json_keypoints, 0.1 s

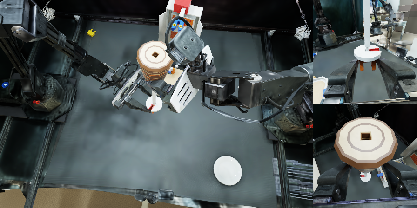R -49 39 361, 40 77 -50, 89 -47 0, 58. L -45 50 144, -49 -87 0, -87 49 1, 34. Camera -305 21 802, 38 2 -93, 9 -100 1
{"right": {"points": [-97.1, -53.2, 420.9, -83.3, 56.7, 360.6, -14.5, 20.6, 360.5]}, "left": {"points": [14.1, 154.3, 144.5, -68.7, 63.3, 144.2, -21.4, 36.5, 143.9]}}

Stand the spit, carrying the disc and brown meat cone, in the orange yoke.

{"right": {"points": [-98.3, -53.7, 414.5, -66.5, 46.9, 354.3, -33.5, 29.7, 354.3]}, "left": {"points": [14.1, 154.3, 144.4, -53.7, 54.8, 143.9, -36.3, 44.9, 143.8]}}
